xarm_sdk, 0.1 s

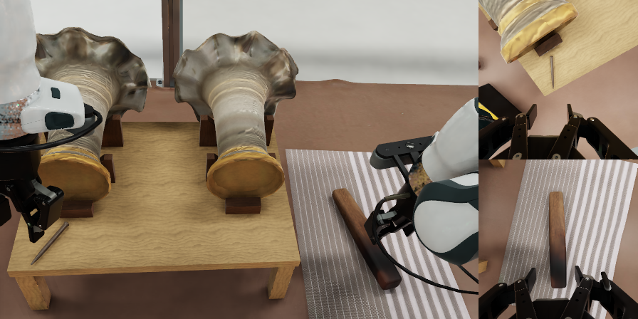R 447 -396 106, 15 4 -99, 23 -97 0, 67. L 377 195 244, -14 8 -99, -50 -87 -1, 54. Camera -13 -26 812, 67 -11 -74, -7 -99 9
right.set_servo_cartesian([447.4, -396.4, 106.0, -180.0, -9.0, 13.1])
right.set_gripper_position(633)
left.set_servo_cartesian([376.7, 195.4, 244.2, -179.7, 9.2, -29.8])
left.set_gripper_position(512)

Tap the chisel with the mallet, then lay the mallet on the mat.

right.set_servo_cartesian([447.2, -399.0, 61.3, -180.1, -8.6, 13.2])
left.set_servo_cartesian([395.5, 184.4, 222.0, -180.1, 9.3, -29.0])
left.set_gripper_position(506)
